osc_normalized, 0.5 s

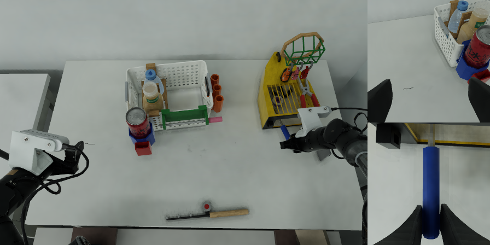R 324 -290 58, 28 16 -95, 20 -97 -10, 16. L 237 310 267, 80 -16 -58, -20 -98 0, 76. Camera 3 14 854, 44 3 -90, 2 -100 -3

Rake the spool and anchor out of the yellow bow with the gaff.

[-0.061, -0.024, -0.004, 0.000, 0.000, 0.000, 0.99, 0.000, 0.000, 0.000, 0.000, 0.000, 0.000, -0.72]
